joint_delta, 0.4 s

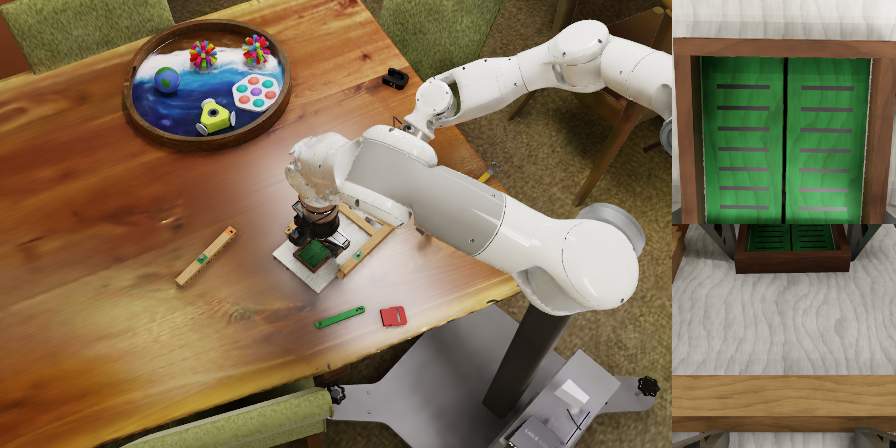R joints -23 -70 -16 -56 58 -10 42, 454 129 18, -2 85 -53, 100 3 0, 43. L joints -25 -64 73 -83 116 -12 37, 452 252 22, 1 0 -100, 100 4 1, 64. Camera -33 693 1204, 36 -36 -86, -71 -70 0

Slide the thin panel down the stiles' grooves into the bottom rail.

R500500500500500500500501 L504487487495489487495459
